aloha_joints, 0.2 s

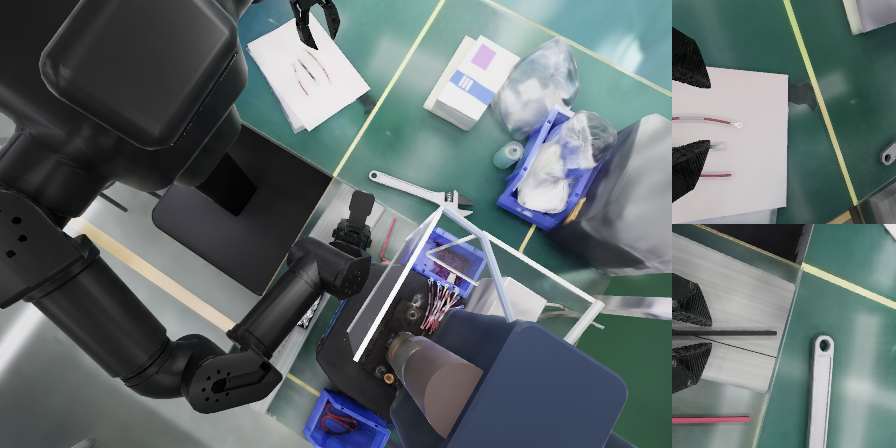R joints -61 -21 101 -96 -26 42 30, 297 78 48, -13 40 -91, 96 29 0, 17. L joints 102 25 34 -122 22 -4 -20, -34 430 122, 41 -14 -90, -34 -94 0, 49. Camera 343 -85 1038, -9 14 -99, 84 55 0
[1.786, 0.435, 0.591, -2.122, 0.390, -0.068, -0.343, 0.52, -1.059, -0.358, 1.755, -1.673, -0.447, 0.726, 0.525, 0.18]

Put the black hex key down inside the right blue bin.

[1.786, 0.435, 0.591, -2.122, 0.390, -0.068, -0.343, 0.53, -1.051, -0.351, 1.761, -1.651, -0.442, 0.711, 0.528, 0.19]
